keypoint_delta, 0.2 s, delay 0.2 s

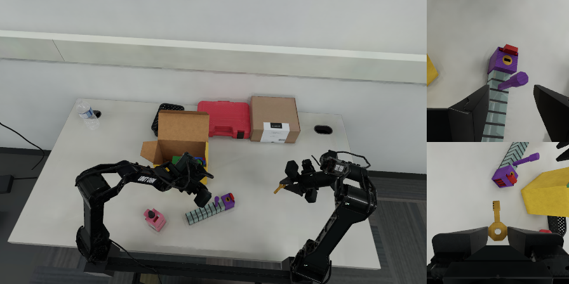R 301 945 421, -67 73 17, -63 -67 40, 26. L -10 960 402, 64 77 9, 51 -33 -80, 41. Camera 1136, 2 84 55, 100 -2 0

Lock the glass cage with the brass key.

R478506516478480501508514468 L500500500502499497498502504
